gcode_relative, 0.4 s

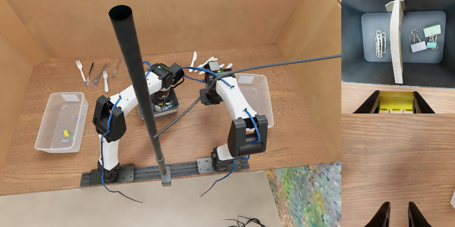R 268 -232 164, 16 0 -99, 0 -100 0, 19. L 296 -1 168, 19 13 -97, 16 -98 -10, 32. Camera -188 -23 965, 46 -2 -89, -9 -100 -2

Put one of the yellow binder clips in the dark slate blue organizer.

T1 G91 G1 X0.0 Y0.0 Z0.0 A0.0 B0.0 C0.0 S19.4
T2 G91 G1 X53.5 Y-17.2 Z-9.8 A-0.2 B0.3 C0.3 S27.4
